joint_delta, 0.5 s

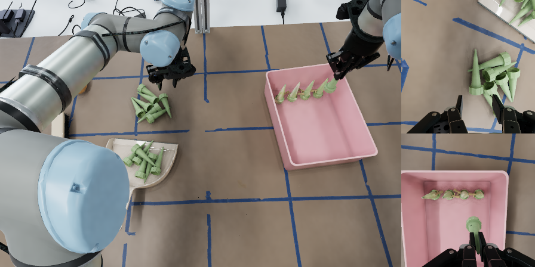R joints 77 -72 91 -109 -90 -19, 617 -382 195, 0 0 -100, 10 -100 0, 10. L joints -105 -133 -67 -78 103 145, 679 120 93, -9 24 -97, -31 91 26, 48. Camera 177 -14 797, 42 3 -91, -2 -100 -5

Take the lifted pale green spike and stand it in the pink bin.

R499536543426503494490 L505495434572498494482
